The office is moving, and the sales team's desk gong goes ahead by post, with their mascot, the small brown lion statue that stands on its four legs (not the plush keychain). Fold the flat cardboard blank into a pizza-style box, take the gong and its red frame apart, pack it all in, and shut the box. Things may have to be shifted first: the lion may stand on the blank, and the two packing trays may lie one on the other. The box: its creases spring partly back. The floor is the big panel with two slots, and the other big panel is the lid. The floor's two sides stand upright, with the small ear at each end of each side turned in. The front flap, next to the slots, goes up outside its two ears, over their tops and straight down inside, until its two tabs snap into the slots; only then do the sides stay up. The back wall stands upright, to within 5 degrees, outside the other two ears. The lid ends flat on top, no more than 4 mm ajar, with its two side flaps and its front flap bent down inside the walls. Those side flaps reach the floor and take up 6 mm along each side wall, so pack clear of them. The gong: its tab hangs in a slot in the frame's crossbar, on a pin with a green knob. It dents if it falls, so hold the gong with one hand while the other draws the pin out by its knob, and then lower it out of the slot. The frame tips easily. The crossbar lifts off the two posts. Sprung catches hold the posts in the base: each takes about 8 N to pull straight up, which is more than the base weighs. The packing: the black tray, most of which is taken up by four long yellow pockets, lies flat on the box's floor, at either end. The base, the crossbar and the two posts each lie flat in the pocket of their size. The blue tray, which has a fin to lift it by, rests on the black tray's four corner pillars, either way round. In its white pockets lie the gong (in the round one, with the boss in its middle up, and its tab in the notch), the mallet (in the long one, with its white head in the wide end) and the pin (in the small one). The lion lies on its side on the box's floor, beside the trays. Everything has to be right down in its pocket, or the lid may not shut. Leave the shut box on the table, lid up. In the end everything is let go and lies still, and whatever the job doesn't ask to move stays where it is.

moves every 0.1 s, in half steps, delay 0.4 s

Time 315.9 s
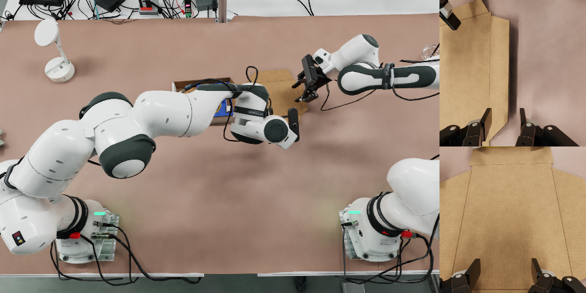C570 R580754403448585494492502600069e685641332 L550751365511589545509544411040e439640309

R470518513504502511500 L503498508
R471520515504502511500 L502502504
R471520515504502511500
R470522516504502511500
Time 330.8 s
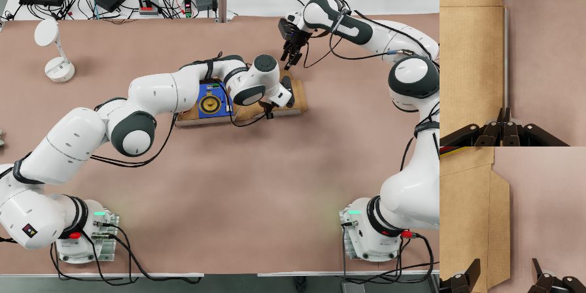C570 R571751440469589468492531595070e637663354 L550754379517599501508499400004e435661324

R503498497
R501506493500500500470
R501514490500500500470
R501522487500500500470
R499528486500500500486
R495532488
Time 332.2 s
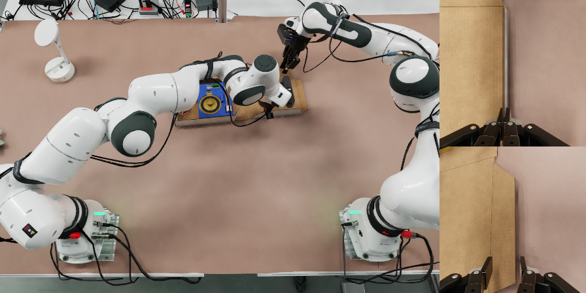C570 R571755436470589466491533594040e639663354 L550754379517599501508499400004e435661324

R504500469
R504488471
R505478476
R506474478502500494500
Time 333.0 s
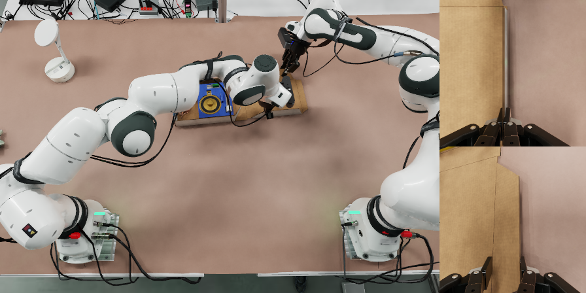C570 R571757434466588467490532594040e644662353 L550754379517599501508499400004e435661324

R509474460518500495500
R510476455517500493500
R511480451517500493500
R511486451515500492500
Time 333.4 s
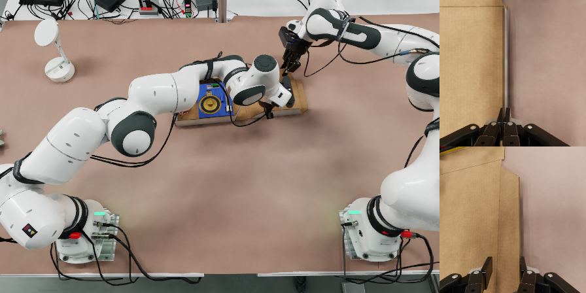C570 R570755433466589469490529595040e648658353 L550754379517599501508499400004e435661324

R511490451515498492500
R511494457511498491500
R511498460514498491500
R510500464518500492500
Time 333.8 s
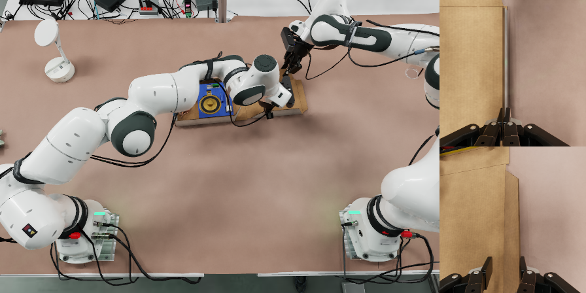C570 R570752430464590476491522597040e655652350 L550754379517599501508499400004e435661324

R509500468519500493500
R511500467521500494500
R512498465521500494500e522444472
R511496470517500493500e515450476
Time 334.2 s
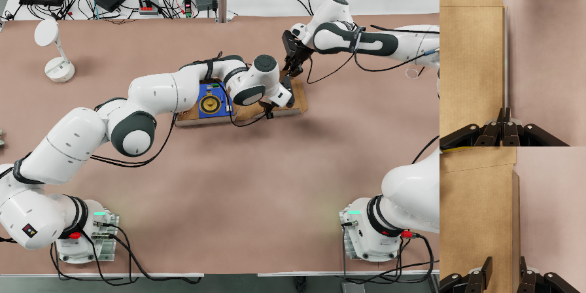C570 R571751426464591481490516598040e660647348 L550754379517599501508499400004e435661324

R512494474512500492500
R513494479509500489500
R512494486506502490500
R511494488505502491500
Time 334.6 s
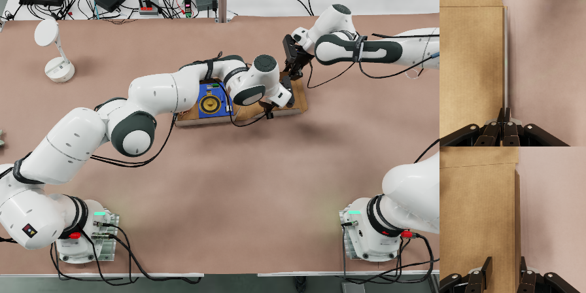C570 R571752424463592489490508599040e663644345 L550754379517599501508499400004e435661324

R511494488505502491500
R509494489504500493500
R509494489502500494500
R508496494
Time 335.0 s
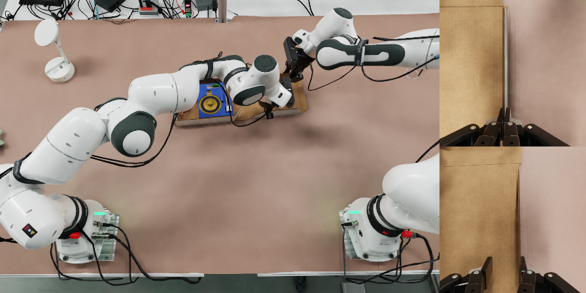C570 R571752422463592491490505599040e664642344 L550754379517599501508500400004e435661324

R504498498
hold
R500502506
R498504506
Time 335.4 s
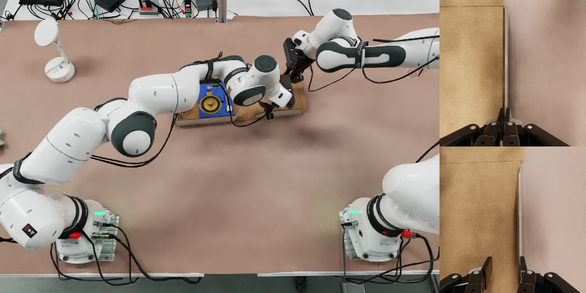C570 R572752421466594493491504599040e664640343 L551754379517599501508500400004e435661324

R498504506
R498504506
R498504506
R498502506
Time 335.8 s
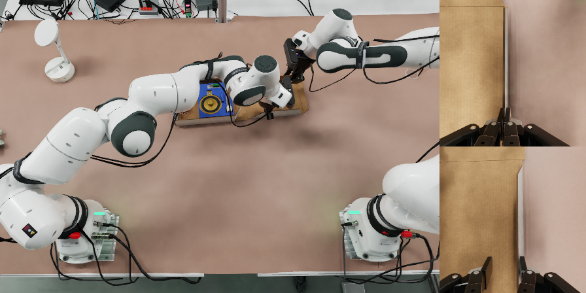C570 R572751420467594493491504599040e664638343 L551754379517599501508500400004e435661324

R498502506
R496502505
R510502516
R522502527
R540500533
R555498535
R570494527 L498498496
R581492520 L498498493
R570490514499496504500 L499498492
R571490498499496504500 L499498492
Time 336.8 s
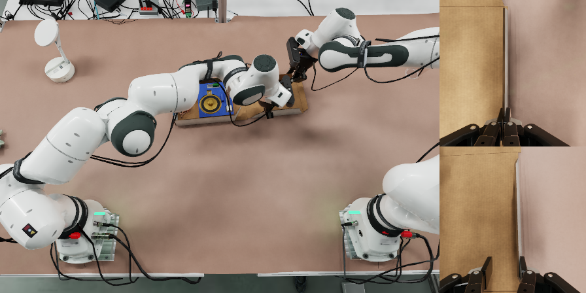C570 R577752423467594494493503600040e665638342 L551754380518598501509500400004e434661325

R568490483499494504500 L499498492
R544490477497494503500 L499498492
R531494450499494502500 L499500492
R521498428501494498500 L499498492
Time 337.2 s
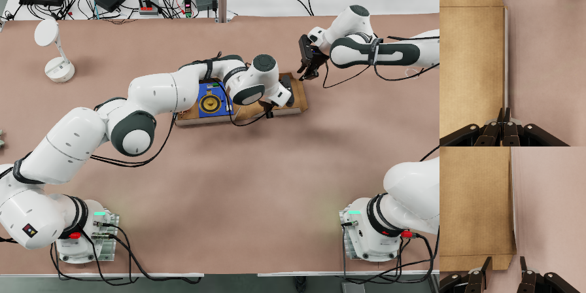C570 R590752427469595495493503600040e671638340 L551754380518598501509500400004e434661325

R513500421503494497500 L499498492
R518500412507496495500 L499500492
R526500406507498492500 L498498493
R522494426507500492500e501434456 L500498494
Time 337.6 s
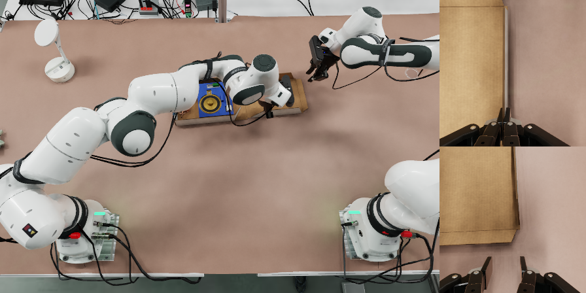C570 R599753424468594495494504600040e676638336 L551754380518598501509500400004e434661325

R517494441505500494500e492440467 L500496494
R510494458507500492500 L498496496500500497497
R501500474505500494500 L500494497500500494497
R493502483504500493500 L498492499501500493497
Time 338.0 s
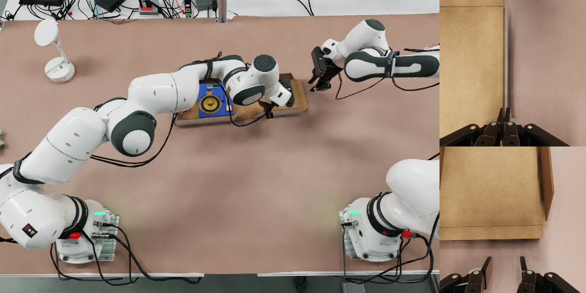C570 R601756413468595495492503600040e680634332 L550754380517598501509500400004e434661325

R488506492504500495500 L498492499501500490497
R484510500504500495500 L499490502501498490497
R486506504504500495500 L499492502501498490497
R489500506504500495500 L499492502499498492497
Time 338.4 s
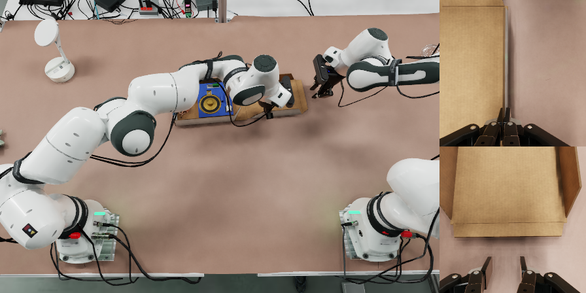C570 R602757406469595496492502600040e681630329 L550754379517598501508500400004e434660325

R485496508504500495500 L499494502500498494497
R482494508504500495500 L499494502
R479494508504500495500 L500494503
R476496509504500495500 L500494503
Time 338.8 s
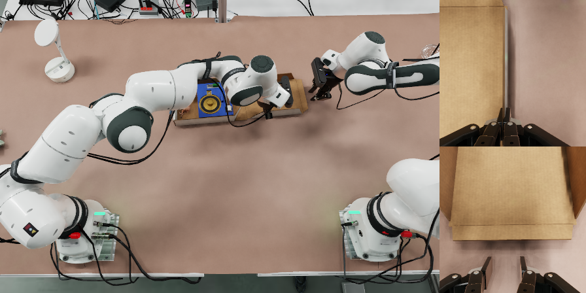C570 R601760405469595495492502600040e680630330 L550754379520598501508500400004e433658326

R475496510505500497500 L500496503
R475496510505500497500 L500496503
R479496511505500497500 L502498501
R484496510504500495500 L503500503500498503497
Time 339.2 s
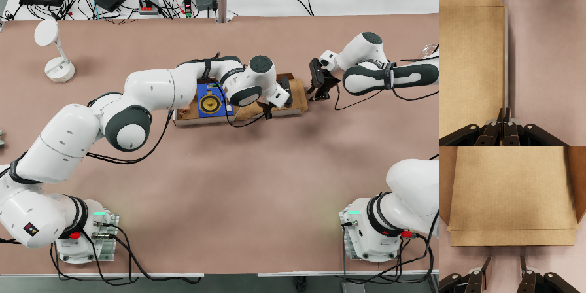C570 R599760404469595495492502600040e679630330 L550753379521598501508500400004e432657326

R486494509504500495500 L503502503
R488496511504500495500 L503504503501498508497
R488496511504500495500 L503506503499498510497
R488496511504500495500 L505508504501500511497
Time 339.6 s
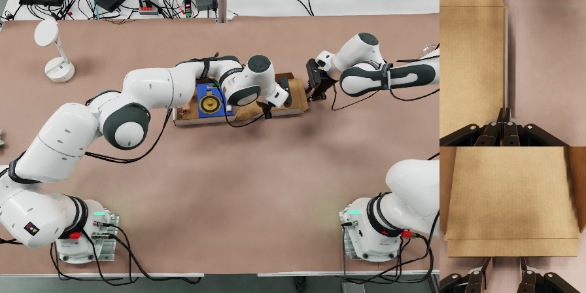C570 R596760404469595496492502600040e677630331 L550753379522598501508499400004e431656327

R484492512504500495500 L508510507501500508497
R479488511504500495500 L509512508
R474486512504500495500 L511514509
R467482511 L511514509
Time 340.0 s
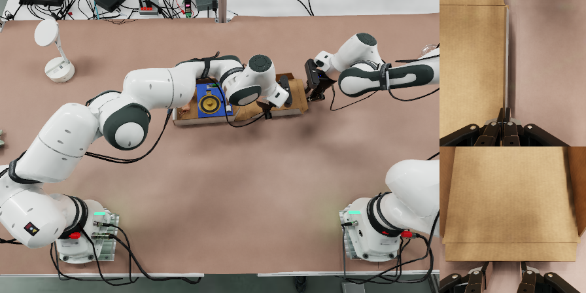C570 R595760404469595496492502600040e677630332 L549753378520598500508499400004e432656327

R461478511 L511514509
R457474510 L512512511
R465476512 L512504513
R473476516505500497500 L512498513
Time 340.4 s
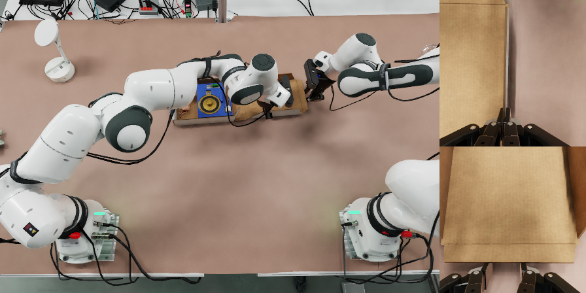C570 R594760403469595496492502600040e676630332 L549752378517598500509498400004e433657326

R477478514 L514496515502500494496
R480480514 L514496515502500494496
R490476515504498501500 L514496515502500494496
R500474516505498504500 L514498515502500494496
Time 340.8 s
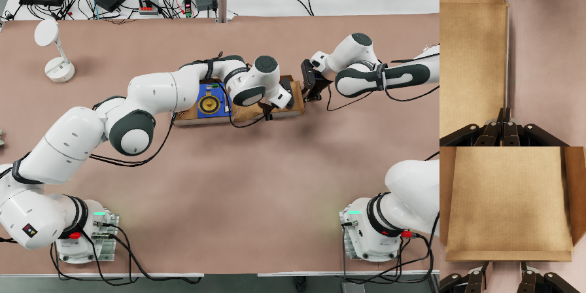C570 R591760403470595495492502600040e674630333 L549754377515599500509499400004e434660325

R515470516503500508500 L514496515502500494496
R527468515502500513500 L514496515502500494496
R528472511502498513500 L514496515502500494496
R530478505500498516500 L514496515502500494496
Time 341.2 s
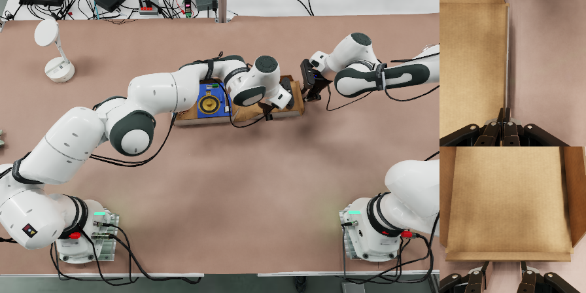C570 R591759403470595496492502600040e674629333 L549754377514599500509499400004e434660324

R524482494497496516500 L514496515502500494496
R516486490495496517500 L514496515502500494496
R509486489495496517500 L514496515502500494496
R504488490495496517500 L514496515502500494496
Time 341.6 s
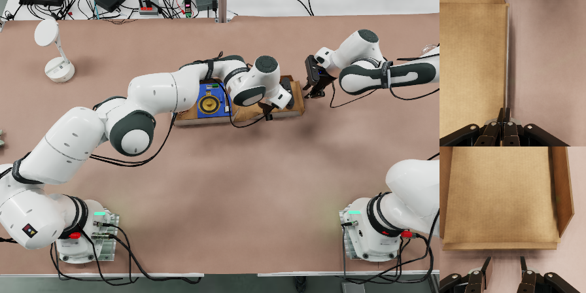C570 R595756406469595499493499600040e677629331 L549754377514599500509499400004e434660324

R501490490495496517500 L514496515502500494496
R499490489495496517500 L514496515502500494496
R499490489493496517500 L514496515502500494496
R496490489494496516500 L514496515502500494496
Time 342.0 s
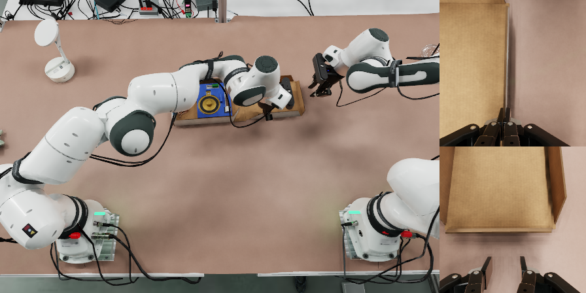C570 R600755407466594499493498600040e681629328 L549754377514599500509499400004e434660324

R491490489494496513500 L514496515502500494496
R487492491495496512500 L514496515502500494496
R485492490495496512500 L514496515502500494496
R485494490495496512500 L514496515502500494496
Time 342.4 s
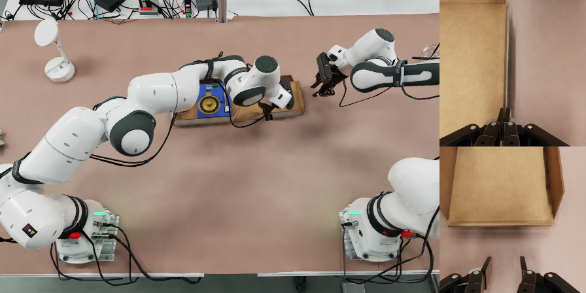C570 R603754407463593499493498600040e683630326 L549754377514599500509499400004e434660324

R485494490495496512500 L514496515502500494496
R488494492496498510500 L514496515502500494496
R493496496496498507500 L514496515502500494496
R496498499 L514496515502500494496
